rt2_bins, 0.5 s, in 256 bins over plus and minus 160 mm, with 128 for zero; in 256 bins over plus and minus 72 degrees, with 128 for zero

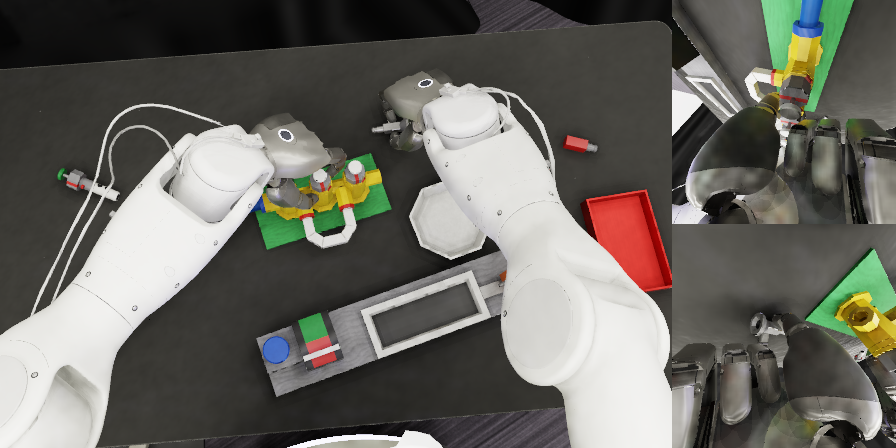R 629 -121 7, 0 14 -99, -100 2 1, 17, tips -46 -85 196, -44 -107 194, -28 -76 99, -8 -78 92, 10 -84 81. L 524 3 71, -9 -16 -98, 81 -59 1, 30, tips -44 81 199, -43 121 200, -19 77 101, 2 79 94, 19 86 84. Camera 241 7 956, 25 -2 -97, -10 -100 0

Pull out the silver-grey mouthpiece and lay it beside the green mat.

0 128 129 144 128 127 127 189 128 128 128 128 128 128 128 128 128 128 128 128 128 128 128 128 128 128 128 128 128 255 128 128 128 128 128 128 128 128 128 128 128 128 128 128 128
